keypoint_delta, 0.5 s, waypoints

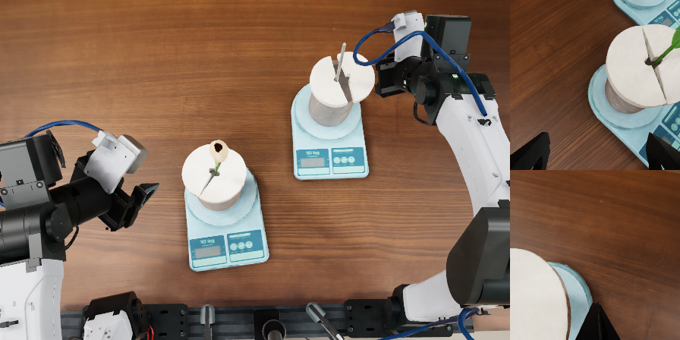R 249 716 434, -21 75 63, 96 4 27, 0. L -178 657 194, 46 73 51, 77 -4 -64, 60. Camera 889, 1 95 30, 100 -1 0

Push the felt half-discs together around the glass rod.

R491500498497501498497501498 L500500500504499497497500503
